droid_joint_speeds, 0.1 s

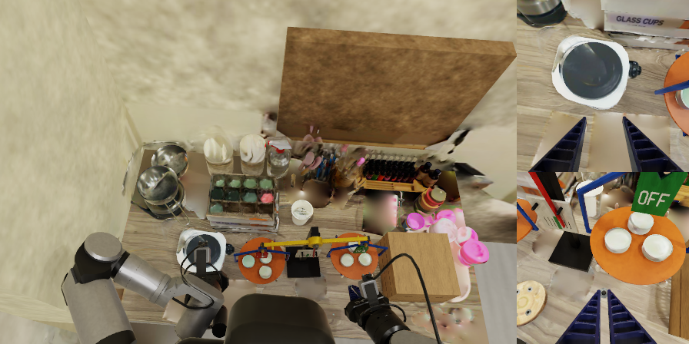R joints 4 -97 48 -139 35 31 14, 293 -272 146, 71 30 -64, 38 -92 -1, 11. L joints -76 54 -100 -140 25 91 -35, 311 154 132, 57 8 -82, 14 -99 0, 46. Camera 31 14 1301, 48 1 -88, 7 -100 2

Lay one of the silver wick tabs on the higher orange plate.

[-0.24, 0.09, -0.12, 0.13, -0.71, -0.06, -0.43, 0.95, 0.00, 0.00, 0.00, 0.00, 0.00, 0.00, 0.00, 0.56]
